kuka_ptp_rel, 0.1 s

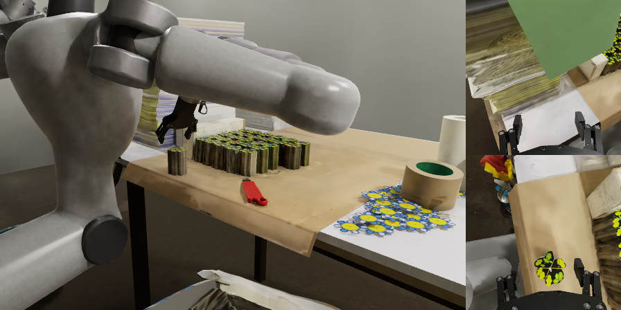R joints 68 43 -70 -130 83 68 -3, 265 44 104, 7 57 -82, 99 -11 0, 71. L joints 71 47 -106 -121 -58 58 -64, 255 427 282, 74 -33 -58, -38 -93 4, 71. Camera -313 -764 319, 67 69 -26, 72 -70 1

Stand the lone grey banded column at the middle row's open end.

R: PTP_REL {A1 -0.21, A2 0.46, A3 -1.14, A4 0.21, A5 -2.46, A6 -1.18, A7 1.61}
